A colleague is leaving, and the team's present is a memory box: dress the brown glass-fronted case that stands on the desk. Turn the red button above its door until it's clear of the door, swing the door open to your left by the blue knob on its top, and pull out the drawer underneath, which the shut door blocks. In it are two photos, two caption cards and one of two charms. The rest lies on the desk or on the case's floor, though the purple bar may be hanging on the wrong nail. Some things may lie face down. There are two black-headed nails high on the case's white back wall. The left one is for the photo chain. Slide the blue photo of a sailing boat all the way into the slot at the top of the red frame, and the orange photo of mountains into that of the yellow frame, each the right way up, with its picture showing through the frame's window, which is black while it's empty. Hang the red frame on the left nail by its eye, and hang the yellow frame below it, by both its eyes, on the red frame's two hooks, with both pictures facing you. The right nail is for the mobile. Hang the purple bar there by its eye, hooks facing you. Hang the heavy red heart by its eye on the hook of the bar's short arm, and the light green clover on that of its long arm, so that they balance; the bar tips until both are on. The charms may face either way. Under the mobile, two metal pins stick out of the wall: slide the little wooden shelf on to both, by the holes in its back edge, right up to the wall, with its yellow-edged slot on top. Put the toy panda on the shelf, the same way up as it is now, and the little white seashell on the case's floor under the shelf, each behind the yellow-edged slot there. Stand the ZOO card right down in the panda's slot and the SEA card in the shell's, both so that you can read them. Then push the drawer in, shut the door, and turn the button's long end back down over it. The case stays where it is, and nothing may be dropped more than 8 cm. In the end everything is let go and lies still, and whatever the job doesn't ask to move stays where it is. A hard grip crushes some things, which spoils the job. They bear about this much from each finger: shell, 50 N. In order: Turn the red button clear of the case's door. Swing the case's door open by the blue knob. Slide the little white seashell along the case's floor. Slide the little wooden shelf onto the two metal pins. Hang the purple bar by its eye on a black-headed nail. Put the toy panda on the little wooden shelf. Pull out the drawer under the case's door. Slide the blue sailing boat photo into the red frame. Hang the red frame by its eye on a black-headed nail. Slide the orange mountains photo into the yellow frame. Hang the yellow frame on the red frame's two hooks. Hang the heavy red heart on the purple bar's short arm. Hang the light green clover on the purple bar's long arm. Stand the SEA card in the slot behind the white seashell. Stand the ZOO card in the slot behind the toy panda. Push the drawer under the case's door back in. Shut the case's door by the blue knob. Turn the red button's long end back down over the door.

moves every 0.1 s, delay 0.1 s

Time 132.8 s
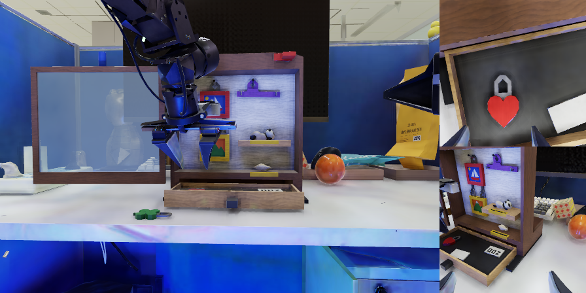C502 R562492342454501589589500546067 L492519379513590542596499473044

L500503501
L500502501
L500503500
L499503500
L499503499
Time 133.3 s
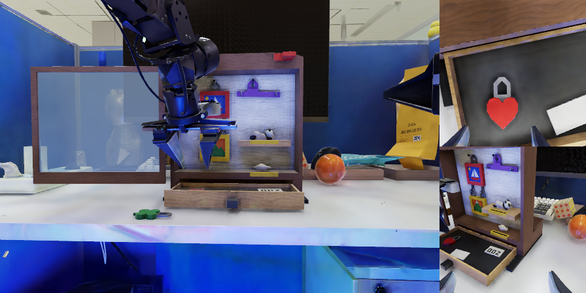C502 R562492342454501589589500546067 L492519379513590543596499473044

L499502499
hold
hold
L500510501
L500517503
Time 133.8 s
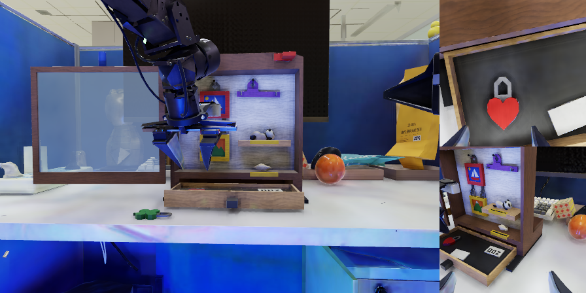C502 R562492342454501589589500546067 L492520379512590542596500473044

L500519505500499500500
L500514505
L500510505
L500508505
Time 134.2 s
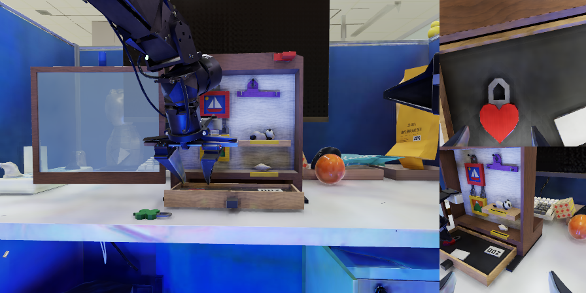C502 R562492342454501589589500546067 L493527379512590542596500473044

L500508505
L499505504
L499505503
L500506503
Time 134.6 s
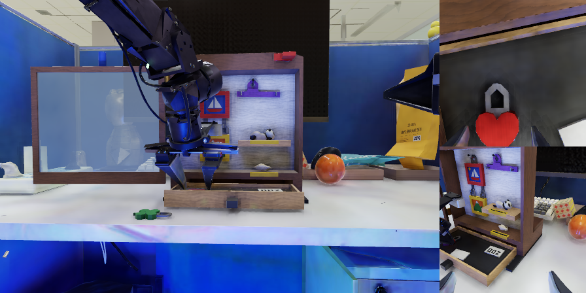C502 R562492342454501589589500546067 L493529380512590542596500473044

L500508503
L500505502
L499501502
L499501502
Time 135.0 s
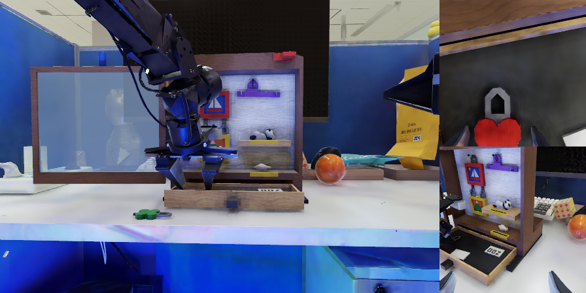C502 R562492342454501589589500546067 L493531381512590542596500474044

L499501501
hold
L499501501
hold
L500501501500500499460
L500501500500500499460
L499501499500500500469
